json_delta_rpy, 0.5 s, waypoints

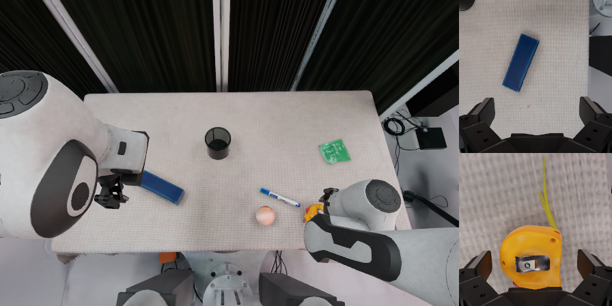R 309 -279 42, 0 0 -100, -99 13 0, 85. L 334 255 307, 0 0 -100, -100 0 0, 85. Camera 199 35 847, 36 -1 -93, 4 -100 3

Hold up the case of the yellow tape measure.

{"right": {"position": {"x": 6.3, "y": 2.6, "z": -20.0}, "rotation": {"roll": 0.2, "pitch": 0.1, "yaw": -0.1}}}
